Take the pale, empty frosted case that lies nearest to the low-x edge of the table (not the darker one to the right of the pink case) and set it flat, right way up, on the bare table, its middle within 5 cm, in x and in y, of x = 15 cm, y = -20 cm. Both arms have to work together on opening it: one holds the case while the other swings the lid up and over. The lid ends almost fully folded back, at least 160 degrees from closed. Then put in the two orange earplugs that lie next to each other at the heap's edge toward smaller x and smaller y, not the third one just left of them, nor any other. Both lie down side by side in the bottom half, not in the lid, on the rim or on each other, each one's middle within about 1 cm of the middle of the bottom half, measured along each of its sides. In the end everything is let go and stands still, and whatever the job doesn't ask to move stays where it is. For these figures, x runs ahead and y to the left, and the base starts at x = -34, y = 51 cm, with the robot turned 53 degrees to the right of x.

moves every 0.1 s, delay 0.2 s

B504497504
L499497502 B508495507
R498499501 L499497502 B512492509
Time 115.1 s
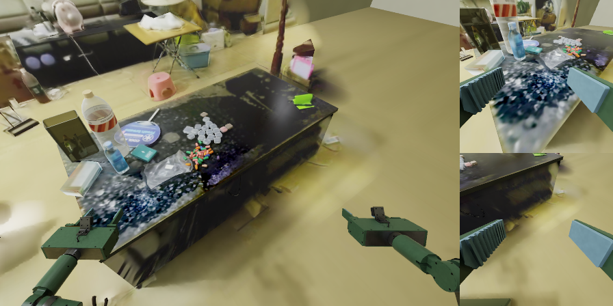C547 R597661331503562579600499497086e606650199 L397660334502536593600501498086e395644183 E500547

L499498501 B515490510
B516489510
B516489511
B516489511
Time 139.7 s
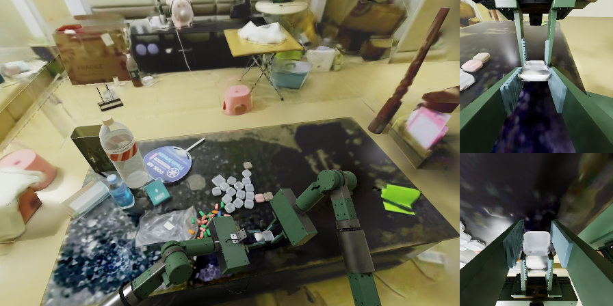C546 R535682325461591487532500405034e583650263 L526677323586543529532500405040e406655243 E500547

R500500500500500500495
R500500500500500500494
R500500500500500500504
L496498499
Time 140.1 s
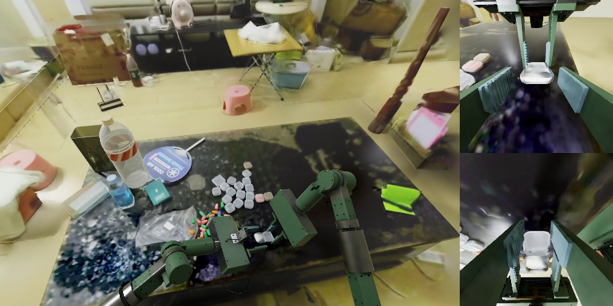C546 R535682325461591486532499405034e583650263 L527676323586542529532500405061e405655243 E500547

L491496497
R500501500501500497500 L482492494
R501502501502500495500 L475488491
R502505501503500491500 L470484487
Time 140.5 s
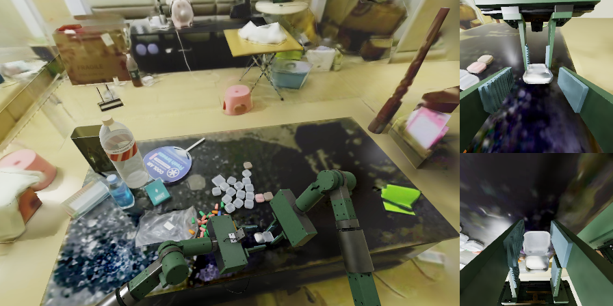C546 R535682325461591486532499405034e583650263 L524674323586542530532501405061e403655241 E500547

R503507501504500488500 L468481483
R503507501505500486500e504499505 L467477481
R504507501506500484500e503499506 L467475480
R504507501505499485500 L470477482
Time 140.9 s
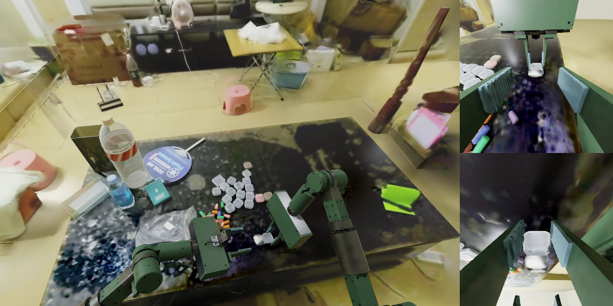C546 R535684325475596491532499405034e583650263 L511666317586541530532501405061e393654236 E500547

R503506502505500486500 L473481483
R502504502504500490500 L481487488
R501503500502499494500 L487492492
L494496496
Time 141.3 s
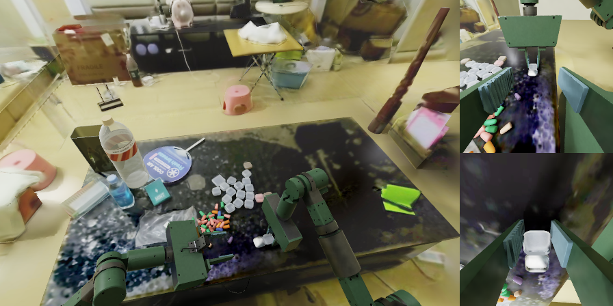C546 R537687326497600499532500405034e582650266 L499656310586541530532501405061e383652230 E500547

L499500499
L500500500
hold
R500502500
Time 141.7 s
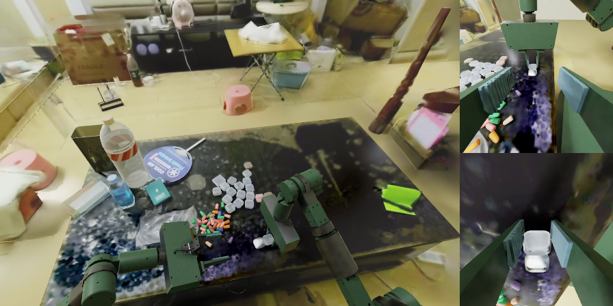C546 R537688326500600500533500405034e582650266 L497655308586541530532501405061e380652228 E500547

R500503500
R500503500
R501504500
R501504500
R500504500
R500504500
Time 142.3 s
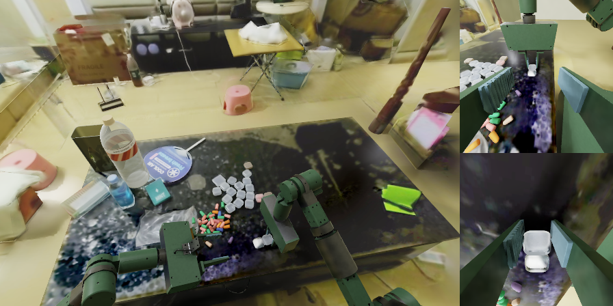C546 R537688326500600500532500405034e582650266 L497655308586541530532501405061e380652228 E500547

R500500500
R500500500
R500501500
R500499500
R501498499
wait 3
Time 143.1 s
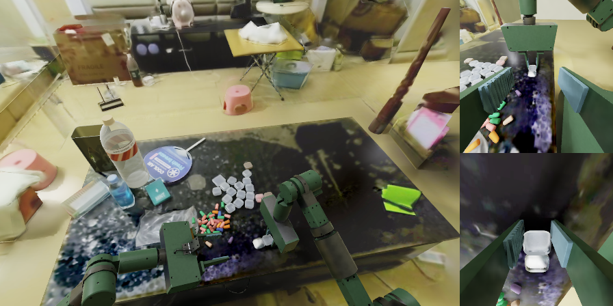C546 R537689326500600500532500405034e582650265 L497655308586541530532501405061e380652228 E500547

hold
R500500500500500500514
R500500500500500500512
hold
hold
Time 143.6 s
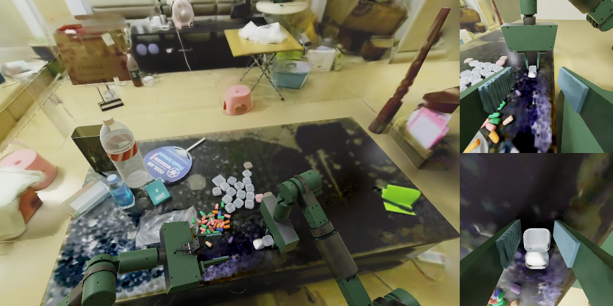C546 R537689326500600500532500405045e582650265 L497655308586541530532501405061e380652228 E500547

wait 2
R500495500
R500490500
R493485503
R487481505500501500500
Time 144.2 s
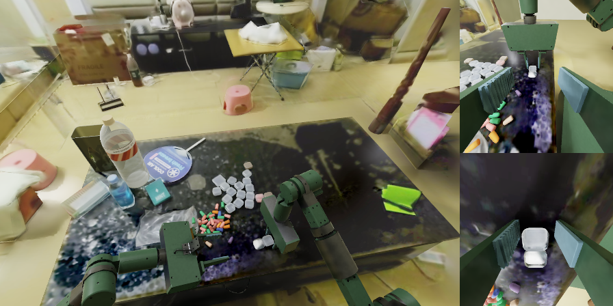C546 R538688325501600499532499405046e581649266 L497655308586541530532501405061e380652228 E500547

R473485508500503500500
R462491512500504500500
R454494514500504500500
R450496515500504500500
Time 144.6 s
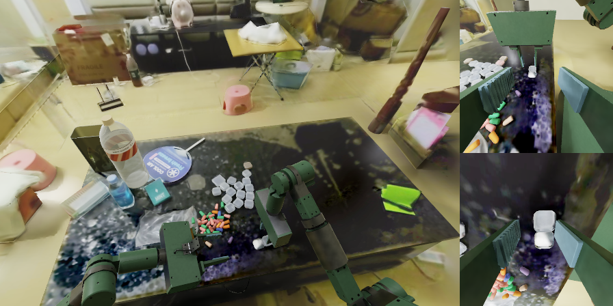C546 R530682328501600499529499404046e574646271 L497655308586541530532501405061e380652228 E500547

R449496514501504501500
R452497514501504501500
R462502511500503500500
R472506508
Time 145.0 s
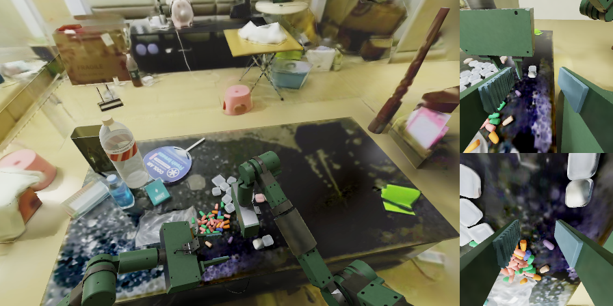C546 R509681335500600499522499403046e560639277 L497655308586541530532501405061e380652228 E500547

R484507505
R494507501e505499507
R498503500e508500507
hold
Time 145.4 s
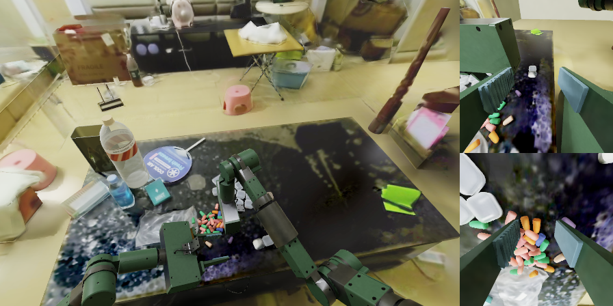C546 R499683337501600499521499402046e552634280 L497655308586541530532501405061e380652228 E500547

hold
hold
hold
R500502500500502500468
R501504500500502500468
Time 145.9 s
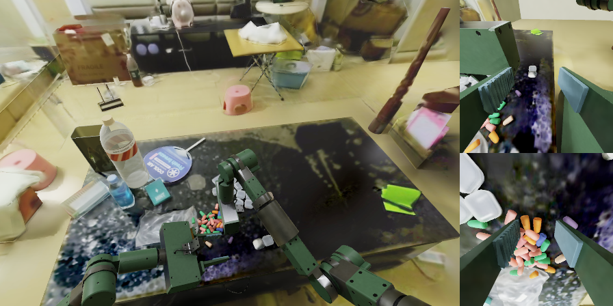C546 R499683338501600499521499402046e554634281 L497655308586541530532501405061e380652228 E500547

R501504500500501500484
R500503500
R500503500e509500507
R500504500e510500508
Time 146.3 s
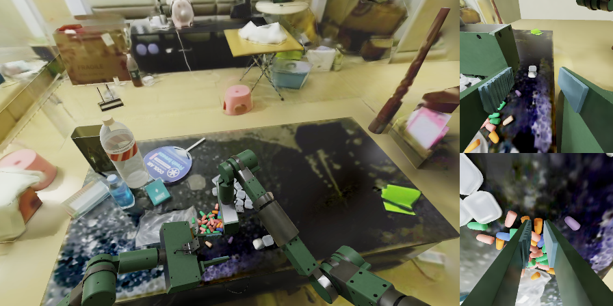C546 R499684338500600500519500402016e554634281 L497655308586541530532501405061e380652228 E500547

R502504501500501500500
R500503500
R500503500
R500504500
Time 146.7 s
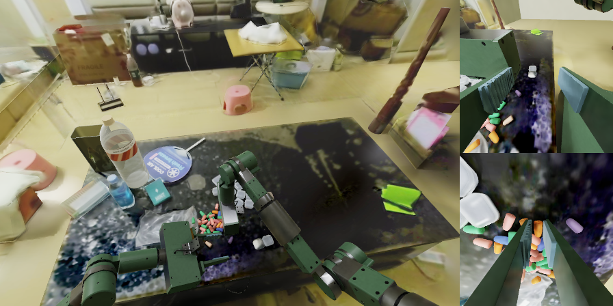C546 R499686338501600500517500402015e557635283 L497655308586541530532501405061e380652228 E500547

R500504500e507500506
R500503500e508500507
R501503500
R500504500
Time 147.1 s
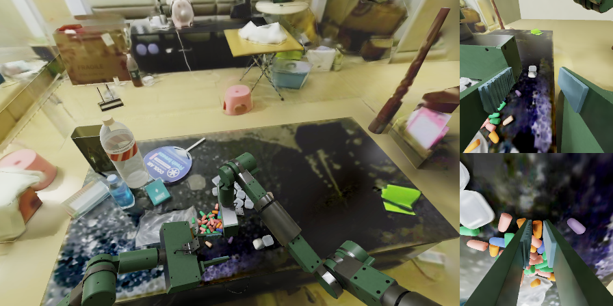C546 R499688338500600499517499401015e558635284 L497655308586541530532501405061e380652228 E500547

R500504500
R500503500
R500503500e506500505
R500504500e507500506
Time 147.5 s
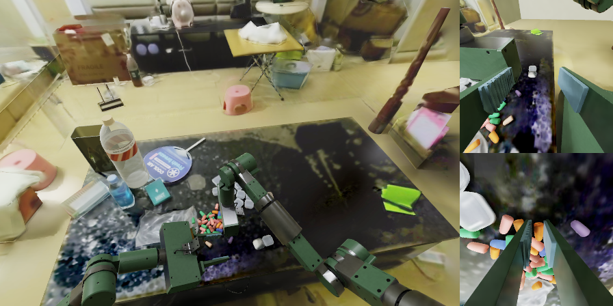C546 R499689338500600500517500401015e559635284 L497655308586541530532501405061e380652228 E500547

R500500500
R500500500
R501502500
R501500500
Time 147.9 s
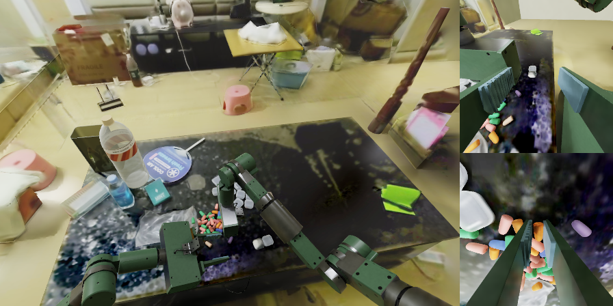C546 R499689338500600500517500401014e560634286 L497655308586541530532501405061e380652228 E500547

R500499499
R500498500
hold
R500500500500500500494
R500500499500500500494
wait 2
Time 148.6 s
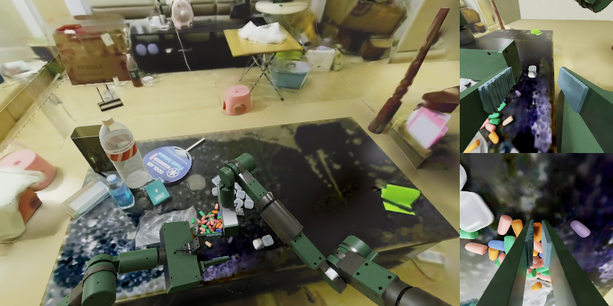C546 R499689338500600500517500401008e560634286 L497655308586541530532501405061e380652228 E500547

R500496500
R500492500
R503486499
R506481497e508498508
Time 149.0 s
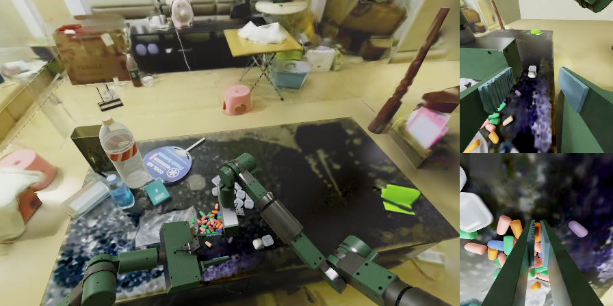C546 R499688337501600499517499401007e561634286 L497655308586541530532501405061e380652228 E500547

R515483490500497500500e517505504
R524488485500495500500
R533494480500495500500
R539499476500495500500
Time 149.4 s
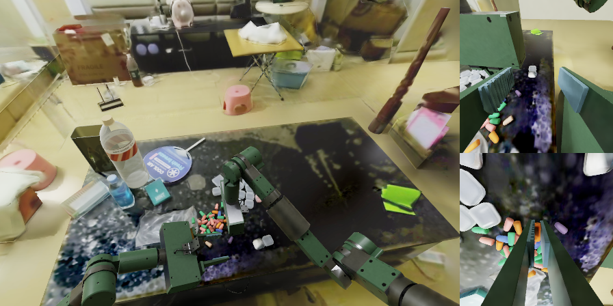C546 R504681335500600500520500402007e566636287 L497655308586541530532501405061e380652228 E500547

R539501476500495500500
R538503477500494500500
R529506483500496499500
R521509488500498499500
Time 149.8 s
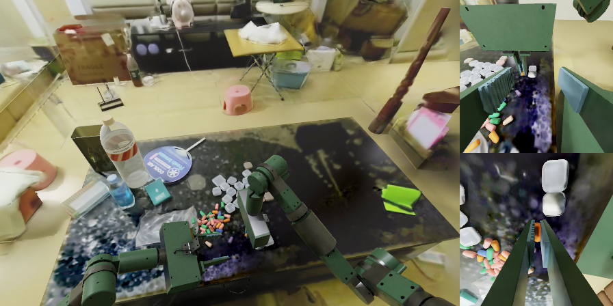C546 R519680325500600500528500404007e578642281 L497655308586541530532501405061e380652228 E500547

R511509493
R504508497
R501504499
hold
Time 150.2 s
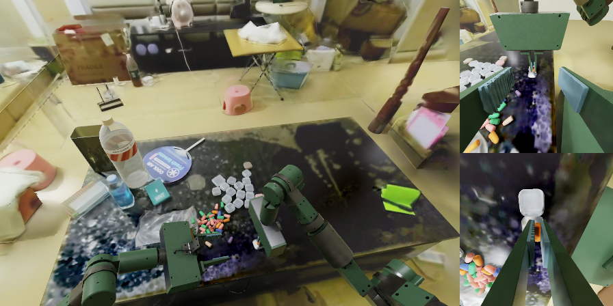C546 R527683321501600500531500405007e586646277 L497655308586541530532501405061e380652228 E500547

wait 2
R500503501
R500507501500499500500
R500508501
R500508501
